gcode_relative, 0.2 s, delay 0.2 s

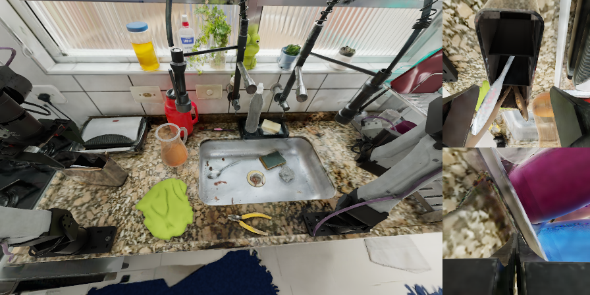R 263 -710 41, 56 -76 -33, -44 -61 66, 0. L 219 432 163, 0 3 -100, 99 -14 -1, 87. Camera -83 0 561, 60 -7 -79, -7 -100 3

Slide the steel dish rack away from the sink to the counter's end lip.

T1 G91 G1 X0.7 Y-6.3 Z0.1
